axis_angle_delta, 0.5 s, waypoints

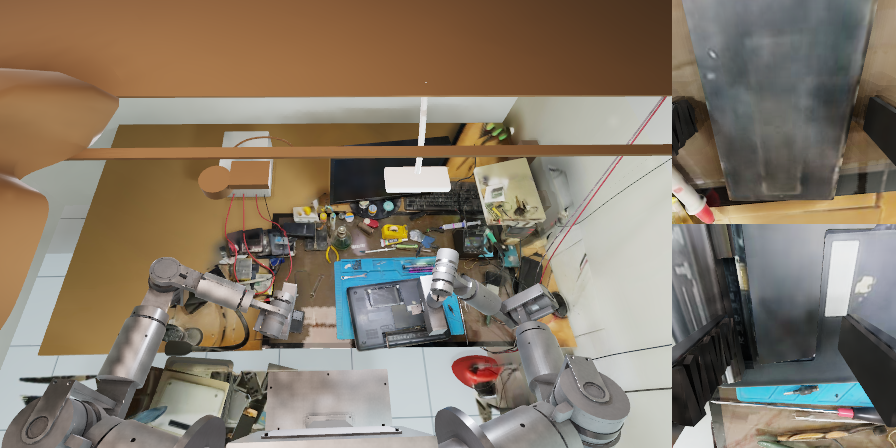R 334 -331 89, 1 -10 -99, 100 9 0, 55. L 347 147 14, 2 7 -100, -98 17 0, 91. Camera 69 5 1269, 46 -3 -89, -3 -100 2

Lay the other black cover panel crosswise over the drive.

right position: 0.0 0.0 0.0; rotation: -0.65 -0.22 -0.73 0.1; gripper: 5.5
left position: 0.2 0.8 -0.2; rotation: -0.98 0.21 -0.02 3.6; gripper: 9.0
